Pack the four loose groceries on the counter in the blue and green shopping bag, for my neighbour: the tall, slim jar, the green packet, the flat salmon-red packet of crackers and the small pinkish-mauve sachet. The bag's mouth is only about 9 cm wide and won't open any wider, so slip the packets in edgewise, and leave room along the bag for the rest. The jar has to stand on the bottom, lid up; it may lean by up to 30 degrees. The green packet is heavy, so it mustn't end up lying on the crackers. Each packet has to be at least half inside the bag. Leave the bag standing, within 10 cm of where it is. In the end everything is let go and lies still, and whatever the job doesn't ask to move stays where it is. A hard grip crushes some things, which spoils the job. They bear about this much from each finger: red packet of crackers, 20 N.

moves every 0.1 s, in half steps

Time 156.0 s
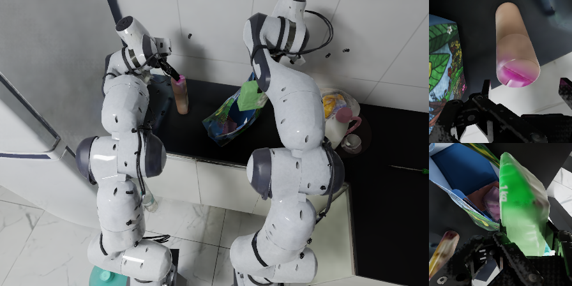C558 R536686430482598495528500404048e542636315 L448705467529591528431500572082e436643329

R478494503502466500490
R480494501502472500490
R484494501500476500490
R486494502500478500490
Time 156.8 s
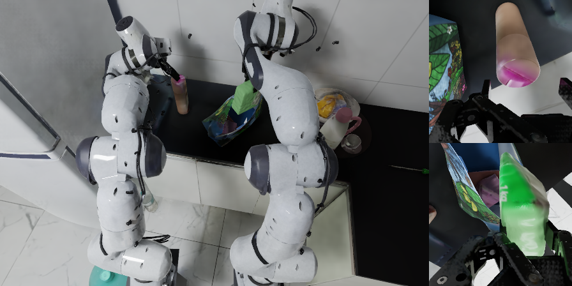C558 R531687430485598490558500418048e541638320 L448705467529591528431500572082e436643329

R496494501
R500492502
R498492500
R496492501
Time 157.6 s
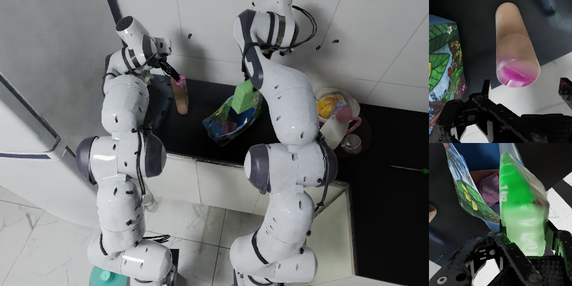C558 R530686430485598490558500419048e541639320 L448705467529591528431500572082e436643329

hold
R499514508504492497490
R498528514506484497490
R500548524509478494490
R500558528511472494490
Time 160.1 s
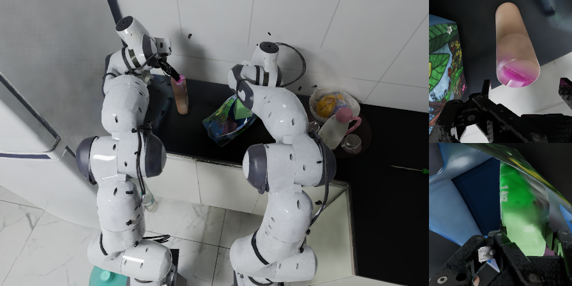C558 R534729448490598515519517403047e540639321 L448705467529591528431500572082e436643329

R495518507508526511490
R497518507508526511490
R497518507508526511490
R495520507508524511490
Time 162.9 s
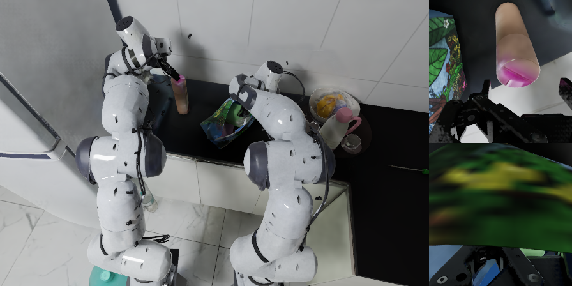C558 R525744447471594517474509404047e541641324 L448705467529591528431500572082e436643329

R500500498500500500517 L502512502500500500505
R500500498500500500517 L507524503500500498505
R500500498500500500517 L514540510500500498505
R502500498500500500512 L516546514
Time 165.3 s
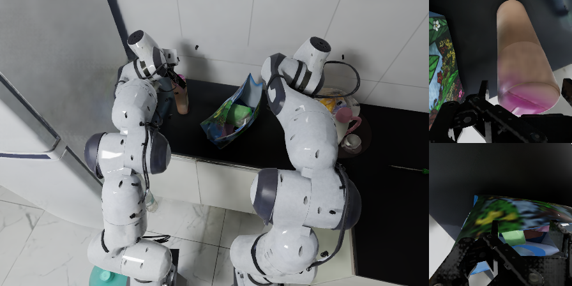C558 R556704424479596518441502419064e542628295 L452721471530591528431501572087e438647334

R555486463498506500500
R555488463498506500500
R555490465498506498500
R531496479
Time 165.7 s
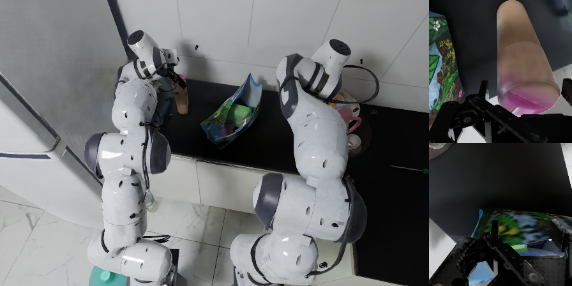C558 R566701417480596518438501422064e543628291 L452721471530591528431501572087e438647334

R527498482498504500500
R531498481
R541494475498504500500
R520494485
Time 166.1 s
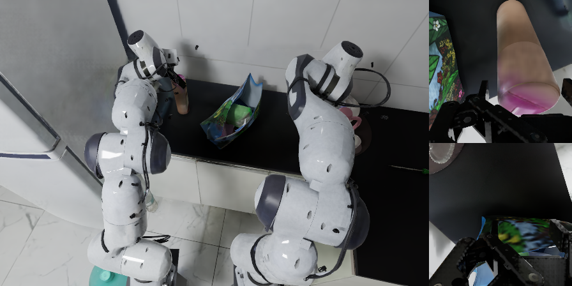C558 R573700413480596517436500423064e543627289 L452721471530591528431501572087e438647334

R511498492
R517500491500502498500
R522500488
R516498487498502500500
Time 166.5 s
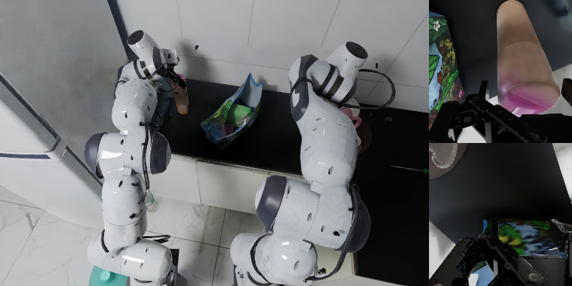C558 R576699411480596517435500424064e544627288 L452721471530591528431501572087e438647334

R515500490
R515498492500502500500
R513498494
R511498492500502498500
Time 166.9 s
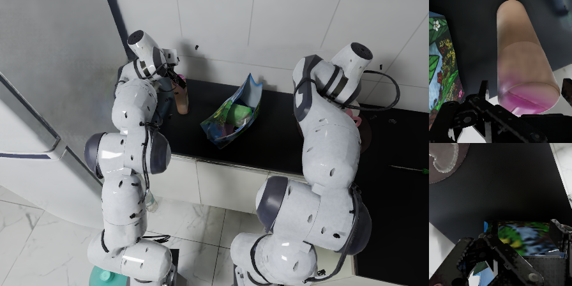C558 R578699410480596518434500424064e544627288 L452721471530591528431501572087e438647334

R507502495
R506502497
hold
hold
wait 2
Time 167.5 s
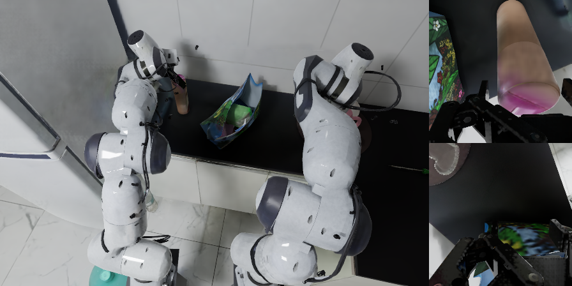C558 R579699409481597517434500425064e544627287 L452721471530591528431501572087e438647334

hold
hold
hold
L500498500500502500460
L500498500500502500460
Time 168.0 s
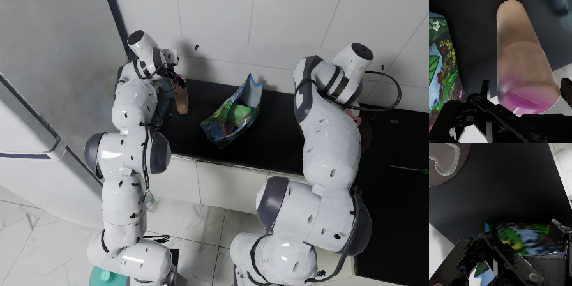C558 R579699409481597517434500425064e544627287 L452720471530591528431501572080e438647334

L500498500498500500460
L500500500498500500460
L500500500500500500460
L500500502500500500460
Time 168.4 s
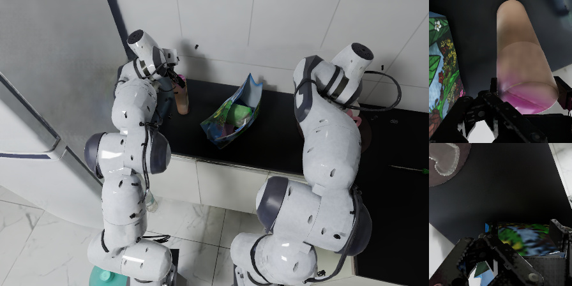C558 R579699409481597517434500425064e544627287 L453720471530591527431501572067e438647334

L496482499500500500460
L493462497
L504430485
L514410475
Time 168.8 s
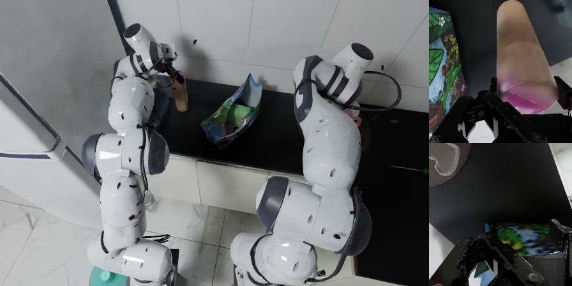C558 R579699409481597517434500425064e544627287 L453711470530591528431501572067e438645332

L537404468500498500490
L549408466500496502490
L561416466
L563420466498496500490
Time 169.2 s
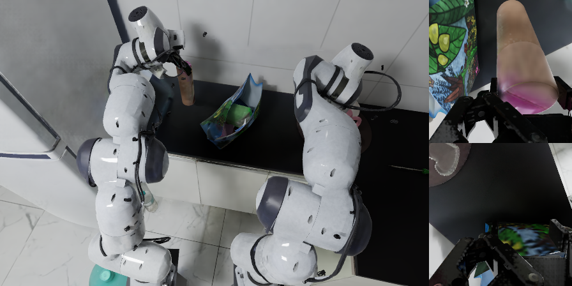C558 R579699409481597517434500425064e544627287 L464692463530591528430501571067e439640325

L562432468
L560440470
L556448473
L553452474
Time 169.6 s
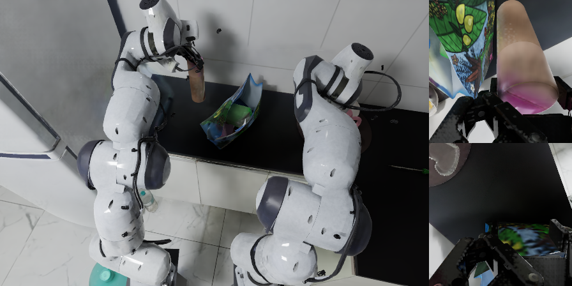C558 R579699409481597517434500425064e544627287 L477680457530591528429501571067e441638321

L551456476500498502490
L553458477
L553460477
L551464478
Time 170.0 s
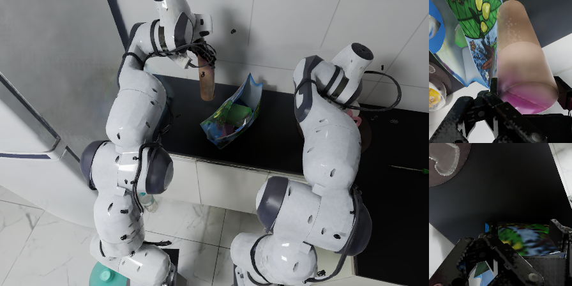C558 R579699409481597517434500425064e544627287 L488672453529591528429501570067e443637319

L553466477502498500490
L557466479
L559468479
L558470481504500499490
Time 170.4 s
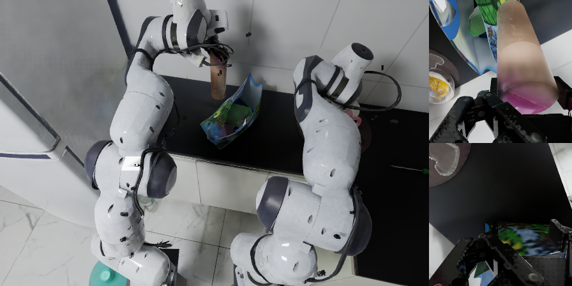C558 R579699409481597517434500425064e544627287 L500666448529591530429500570067e446637318

L558476483
L562478482506500499490
L562482482506502501490
L564484484508502501490
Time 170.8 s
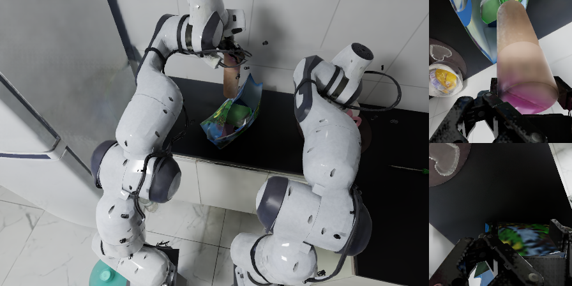C558 R579699409481597517434500425064e544627287 L514662445530590533430498571067e449637316

L565490486508502501490
L565490488510502500490
L536496494506500499490
L532496495506500501490
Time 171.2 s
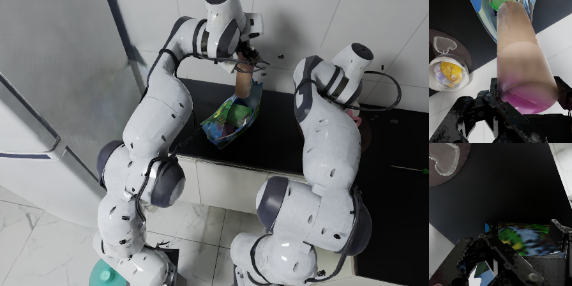C558 R579699409481597517434500425064e544627287 L525661442530588537430494572067e452637315

L532496495509502503490
L545496491509502503490
L526500496
L512498502504500499490
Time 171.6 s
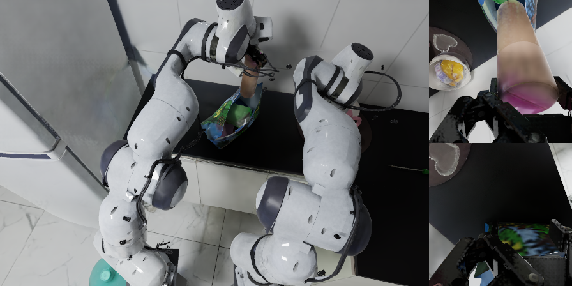C558 R579699409481597517434500425064e544627287 L531661441529587540431490572067e453637315

L516494499506500501490
L523496494506502501490
L517498495
L512496500504500499490
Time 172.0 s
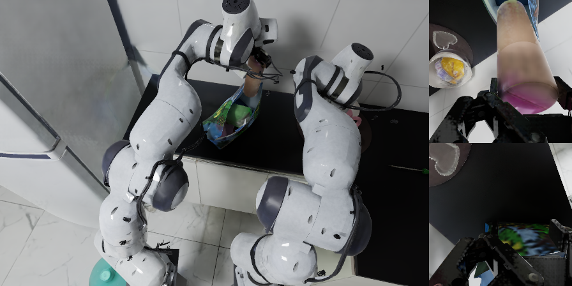C558 R579699409481597517434500425064e544627287 L535661440529586542432488573067e454638314

L514496500
L518496497504500501490
L514498498
L506496501
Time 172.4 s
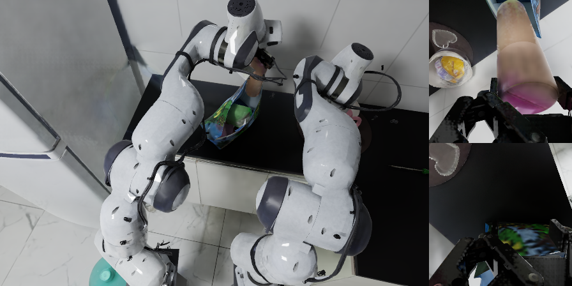C558 R579699409481597517434500425064e544627287 L537661440529585543433486572067e455638314

L502496502
L500496502
L500496502
L500496502
hold
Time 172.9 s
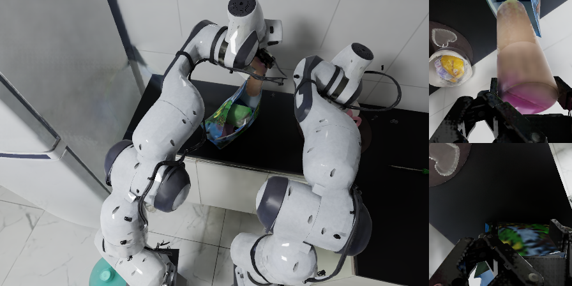C558 R579699409481597517434500425064e544627287 L538661440529585544432486572067e455638314

hold
hold
L503512504502492500490
L506526509500482502490
L512546514500472502490
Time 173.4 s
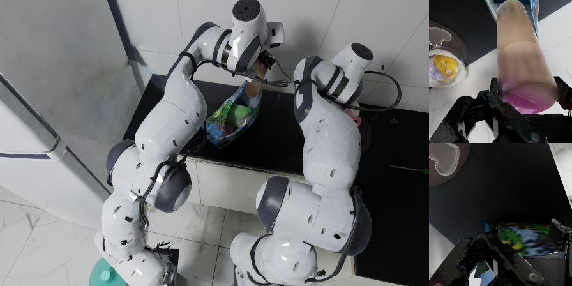C558 R579699409481597517434500425064e544627287 L538665441524585546426486566067e457639315

L513556520500464502490
L512558526505468503490
L512560526505474505490
L512556526505484505490
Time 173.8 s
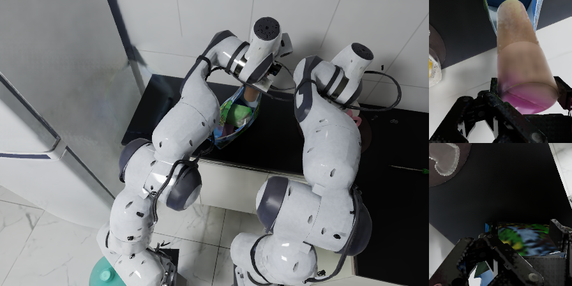C558 R579699409481597517434500425064e544627287 L541678446512585552414482548067e462642317

L510556527505492505490
L508552525505498505490
L502552524503502508490
L501550518502506510490
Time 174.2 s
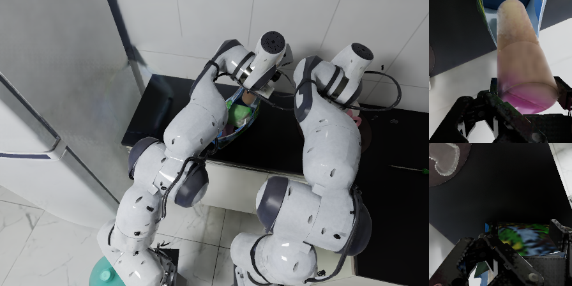C558 R579699409481597517434500425064e544627287 L543689451507584554415477547067e466646321

L499548516502508510490
L496548515499508508490
L494548515499510508490
L494548515497512507490
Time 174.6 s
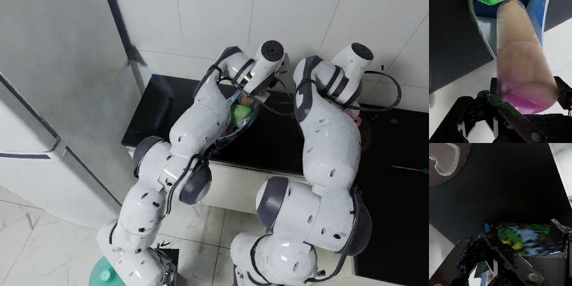C558 R579699409481597517434500425064e544627287 L542698454504585553419472552067e468649323

L494548513497514505490
L492548511494516503490
L491542509492516501490
L497526505494510499490
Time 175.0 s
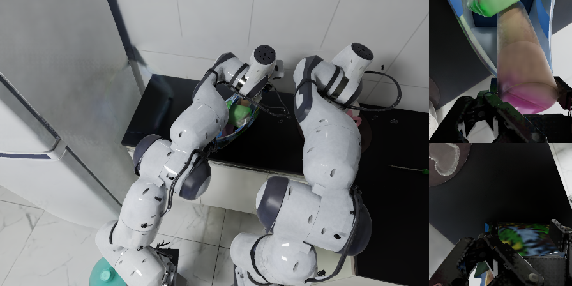C558 R579699409481597517434500425064e544627287 L540709457507587549426471561067e467651327

L497518507496508499490
L499518504496508499490
L495524505493508497490
L497514505496506499490
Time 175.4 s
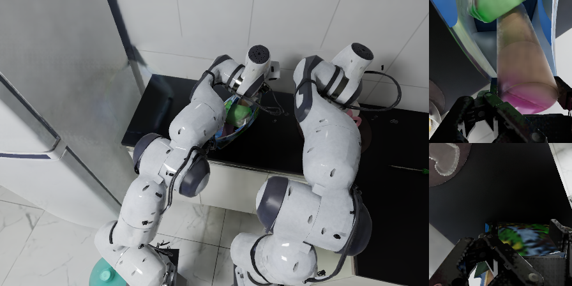C558 R579699409481597517434500425064e544627287 L539713458510588546429474565067e466652329

L500508502498504498490
L502510500495504497490
L498516502495506497490
L495514505495508497490
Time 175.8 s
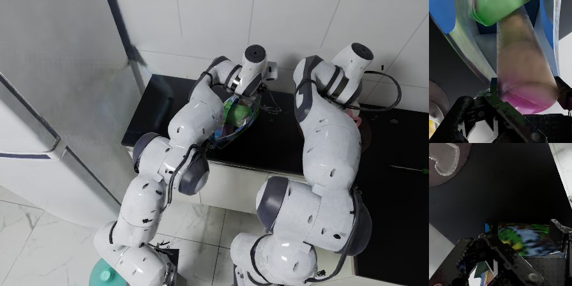C558 R579699409481597517434500425064e544627287 L539716459512589544431476568067e465653330

L499512504495506497490
L500508500
hold
hold
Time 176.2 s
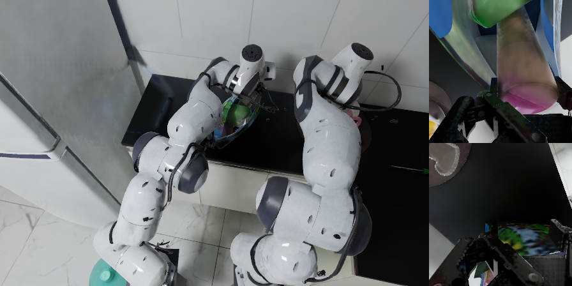C558 R579699409481597517434500425064e544627287 L538717459514590542432478570067e465654331

hold
hold
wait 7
L500500500500500500516
L500500500500500500516
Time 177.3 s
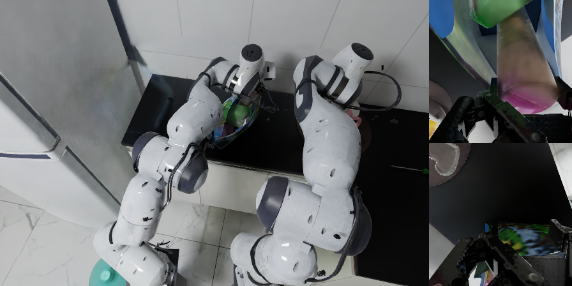C558 R579699409481597517434500425064e544627287 L538717459514590542432478570070e465654331

L500500500500500500516
L500500500500500500511
L499492494
L496480490
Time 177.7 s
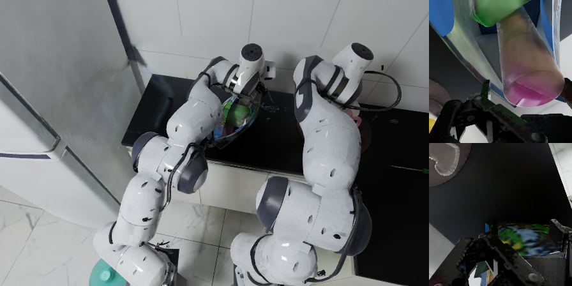C558 R579699409481597517434500425064e544627287 L538716459515590542432478570083e465653331

L491460479
L488450474
L475450470
L463458469496500499500
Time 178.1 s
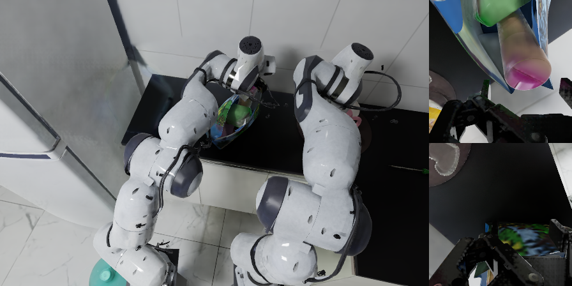C558 R579699409481597517434500425064e544627287 L535705454515590541432479570083e461647325

L451468471493500497500
L449472472493500497500
L447478472493500497500
L447482472493500497500
